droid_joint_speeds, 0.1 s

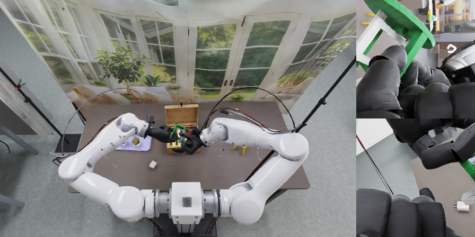R joints 40 -46 -42 -119 -136 27 -36, 327 45 416, 58 76 -30, 78 -41 48, 66, tips -12 -101 203, -4 -187 200, -2 -123 118, 10 -123 107, 24 -120 99. L joints -1 -24 3 -107 102 -8 66, 378 53 425, 48 -63 -61, -58 -75 31, 7, tips -12 131 192, -16 148 189, -28 122 116, -12 121 111, 6 120 103. Camera -180 16 1365, 57 1 -82, -1 -100 -2

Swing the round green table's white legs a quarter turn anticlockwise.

[-0.11, 0.08, -0.10, 0.02, -0.22, 0.09, 0.08, 0.27, 0.000, 0.000, 0.000, 0.000, 0.000, 0.000, 0.000, 0.000, 0.000, 0.000, 0.000, 0.000, 0.000, 0.000, 0.000, 0.00, 0.00, 0.00, 0.00, 0.01, 0.00, 0.00, 1.00, 0.000, 0.000, 0.000, 0.000, 0.000, 0.000, 0.000, 0.000, 0.000, 0.000, 0.000, 0.000, 0.000, 0.000, 0.000]
